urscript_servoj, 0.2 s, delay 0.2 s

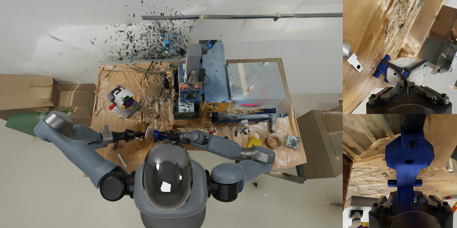R joints -32 43 -45 110 -148 12 13, 310 89 29, 20 85 -49, -97 23 0, 34. L joints 134 40 -26 -99 -151 28 64, 307 170 99, 17 -94 -28, 46 -18 87, 8. Camera -16 -15 1283, 36 1 -93, -1 -100 -1
servoj([-0.5578, 0.7436, -0.7921, 1.9258, -2.5796, 0.2172, 0.2220]) # right
rq_move(171) # right
servoj([2.3336, 0.6935, -0.4545, -1.7285, -2.6428, 0.4954, 1.1246]) # left
rq_move(236) # left

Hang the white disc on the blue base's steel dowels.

rq_move(210) # right
servoj([2.3909, 0.6963, -0.4850, -1.7239, -2.6753, 0.4750, 1.1264]) # left
rq_move(255) # left
